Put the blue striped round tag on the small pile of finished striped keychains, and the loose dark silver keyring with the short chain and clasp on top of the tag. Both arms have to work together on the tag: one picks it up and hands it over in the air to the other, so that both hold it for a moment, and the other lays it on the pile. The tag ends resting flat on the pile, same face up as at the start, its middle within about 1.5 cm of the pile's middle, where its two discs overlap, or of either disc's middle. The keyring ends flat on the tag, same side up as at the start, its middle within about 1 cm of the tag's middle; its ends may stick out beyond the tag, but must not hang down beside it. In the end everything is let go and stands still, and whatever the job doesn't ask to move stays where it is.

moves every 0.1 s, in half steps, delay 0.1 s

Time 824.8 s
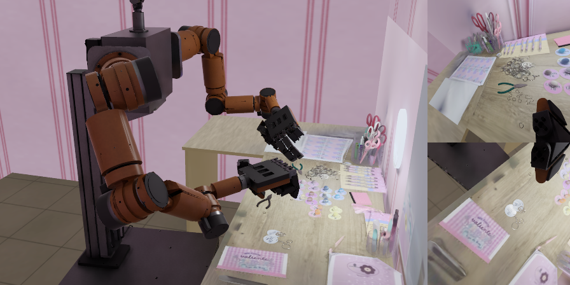C520 R552671594512594531402506519072e459624500 L585679713544585527560494420071e504643786 E500537

R492510512497488505500 L486512478499496506500
R492510512496488503500 L486514480499496506500
R490510514496488503500 L486514480501496506500
R493508509496490503500 L489510484501496506500
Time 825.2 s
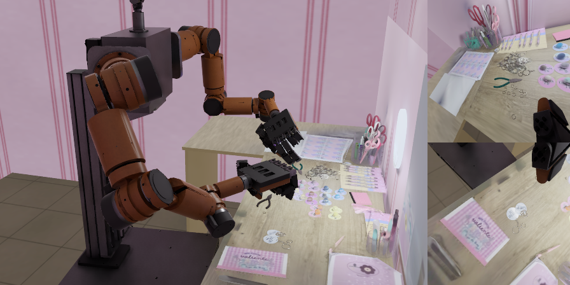C520 R550673597506595530401504510069e463621499 L583682708539587529563497422067e502643782 E500537

R491508508496490503494 L489510484499496504494
R488512510496488503494 L488514480499496506494
R488512510496486503500 L486518480501494508500
R488512510496486503500 L486514480501494506500
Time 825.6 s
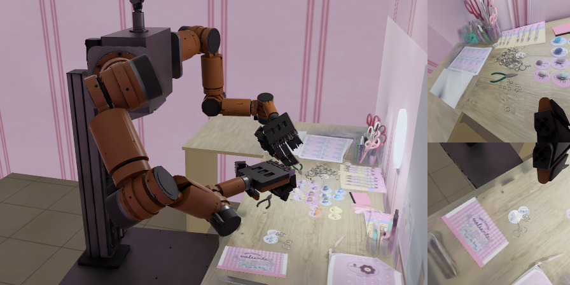C520 R547676599501596528400501501062e466619498 L580685704534589530565501424061e500643779 E500537

R488512510496488503500 L486514480499496506500e496500501
R495506505496494501500 L492510489e502502512
R492506503496492503494 L492510491500498502490
R487508506499490504494 L490512488501496504490
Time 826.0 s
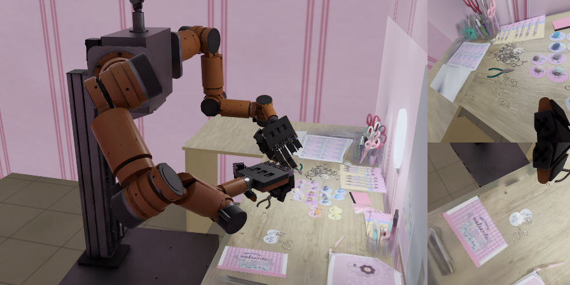C520 R545678601497597525400499493059e469616497 L578687701530590531568503426056e499643778 E500537

R491508506496490501500 L490512488
R491510506496490501500 L492510487501498504500
R490508504498492502500 L492510489501496506500e505500507
R492508503498494502500 L492508489e506502513
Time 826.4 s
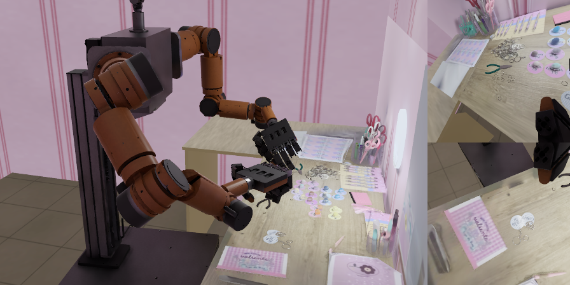C520 R543679602494597524401497486056e472614497 L576689699526591532569505428051e498643777 E500537

R492506503498494502500 L492508491500500502500
R492506503498494502500 L495508493
R496504503 L497504496500498502500
R496504503498496500495 L497504496
